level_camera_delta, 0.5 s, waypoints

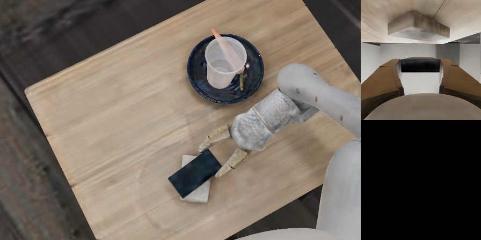R 72 1157 277, -76 35 -56, 59 1 -80, 55. Camera 1238, 0 95 31, 100 0 0

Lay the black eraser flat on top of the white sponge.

R500542498500500500490
